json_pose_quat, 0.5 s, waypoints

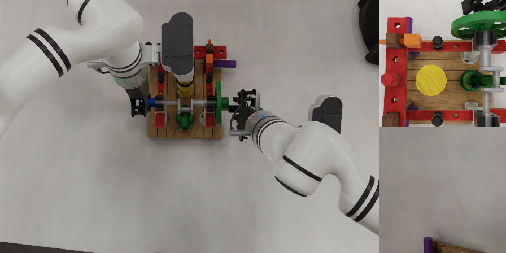R 414 -50 85, 48 22 -85, -86 -7 -50, 27. L 400 120 117, -1 -8 -100, -100 -9 2, 16. Camera 105 10 1018, 27 3 -96, 10 -99 0
{"right": {"position": [0.414, -0.050, 0.085], "rotation": [0.248, -0.724, 0.635, -0.111], "gripper": 0.027}, "left": {"position": [0.400, 0.120, 0.117], "rotation": [0.033, 0.739, -0.673, 0.025], "gripper": 0.016}}

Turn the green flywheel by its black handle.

{"right": {"position": [0.413, -0.047, 0.084], "rotation": [0.246, -0.727, 0.632, -0.113], "gripper": 0.000}, "left": {"rotation": [0.034, 0.738, -0.673, 0.025], "gripper": 0.000}}
